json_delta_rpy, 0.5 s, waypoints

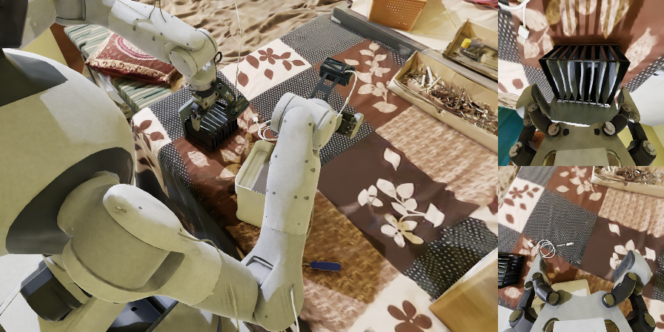R 552 -226 219, 79 15 -59, 18 -98 0, 126. L 440 97 74, 14 1 -99, -99 -10 -14, 126. Camera -41 -502 839, 44 41 -80, 68 -73 0

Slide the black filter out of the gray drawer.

{"left": {"position": {"x": 1.2, "y": 1.1, "z": -9.8}, "rotation": {"roll": 0.1, "pitch": 0.1, "yaw": 0.0}, "grip": 0.99}}
